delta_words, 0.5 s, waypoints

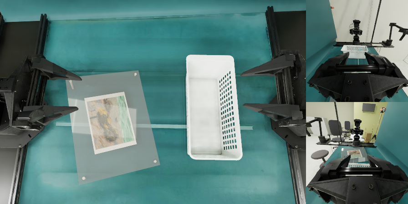R 197 411 141, -100 8 1, 1 -7 100, 56. L -172 409 133, 100 1 -2, -2 -5 -100, 56. Camera 692, -1 96 27, 100 1 0

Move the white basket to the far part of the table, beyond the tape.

R right 19 down 52 away 9 tipaway 21 ccw 11 tipright 27
